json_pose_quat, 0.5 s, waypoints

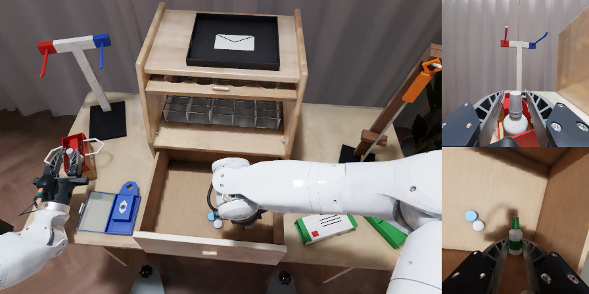R 347 -101 87, 14 -15 -98, 17 -97 17, 24. L 511 433 120, 99 5 11, 5 -100 0, 39. Camera 83 -40 821, 56 3 -83, 5 -100 0
{"right": {"position": [0.347, -0.101, 0.087], "rotation": [0.081, 0.991, 0.089, 0.062], "gripper": 0.024}, "left": {"position": [0.511, 0.433, 0.120], "rotation": [0.019, -0.668, -0.019, -0.743], "gripper": 0.039}}

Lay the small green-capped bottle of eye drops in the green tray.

{"right": {"position": [0.361, -0.128, 0.152], "rotation": [0.058, 0.960, 0.229, 0.152], "gripper": 0.011}, "left": {"position": [0.496, 0.390, 0.155], "rotation": [0.012, -0.715, -0.032, -0.698], "gripper": 0.068}}
